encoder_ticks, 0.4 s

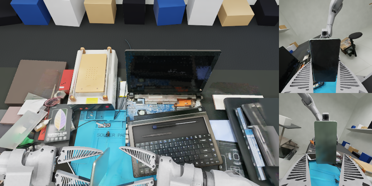R joints -17 -63 -118 -79 51 63 32, 456 -48 158, 15 99 -9, 91 -10 40, 108. L joints 2 69 114 -96 -45 -39 -41, 452 21 191, 2 -95 -32, -90 12 -42, 80. Camera 393 -108 752, 48 1 -88, 1 -100 0
1856,1335,707,1150,2629,2770,2408,108,2072,2835,3343,951,1533,1608,1578,80

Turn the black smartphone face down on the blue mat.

1857,1339,710,1143,2622,2759,2398,110,2089,2841,3333,946,1528,1608,1583,66
